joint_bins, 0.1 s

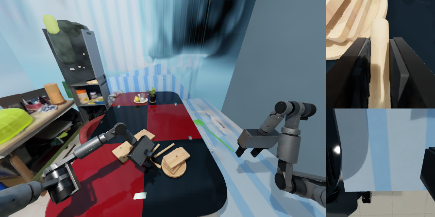R joints 131 -74 -54 -106 11 147 -9, 460 -440 160, 9 2 -100, 2 -100 -2, 72. L joints 39 92 -63 -71 -64 79 66, 474 44 51, -18 -61 -77, -88 45 -15, 14. Base. Camera 79 -1 652, 87 0 -50, 0 -100 1

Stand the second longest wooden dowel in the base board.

128 128 128 128 128 128 128 254 133 121 129 119 136 120 149 0 128 128 128
